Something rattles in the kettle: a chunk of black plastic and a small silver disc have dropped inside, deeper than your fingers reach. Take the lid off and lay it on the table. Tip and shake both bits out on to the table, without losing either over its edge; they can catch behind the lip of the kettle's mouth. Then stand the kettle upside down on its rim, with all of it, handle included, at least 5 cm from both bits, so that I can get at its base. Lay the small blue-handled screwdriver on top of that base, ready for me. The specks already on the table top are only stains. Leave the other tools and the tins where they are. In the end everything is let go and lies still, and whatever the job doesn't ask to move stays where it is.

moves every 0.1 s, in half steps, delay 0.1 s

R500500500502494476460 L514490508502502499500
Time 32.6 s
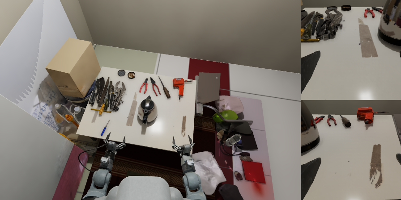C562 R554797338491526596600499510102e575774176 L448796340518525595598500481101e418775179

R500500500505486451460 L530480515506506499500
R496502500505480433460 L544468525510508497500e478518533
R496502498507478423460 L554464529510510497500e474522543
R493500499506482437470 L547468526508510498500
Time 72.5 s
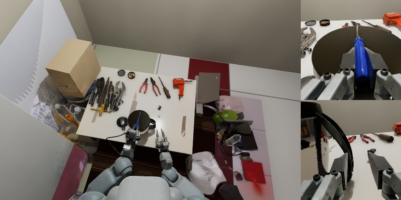C562 R517800349480499598598510520030e597783215 L481778352520526594598501479014e399786226

hold
hold
hold
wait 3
L500500500500500500523
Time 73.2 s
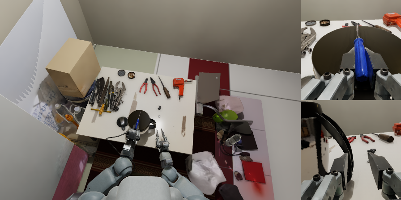C562 R517800349480499598598510520030e597783215 L481778352520526594598501479014e398785227

L500500500500500500523
L500500500500500500518
L500500500500500500505
hold
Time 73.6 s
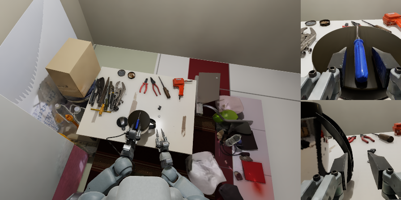C562 R517800349480499598598510520030e597783215 L481778352520526594598501479035e398785227

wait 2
L500482496502500499500
L499466489506500499500
L488448470519498496500
L479442452527496494500
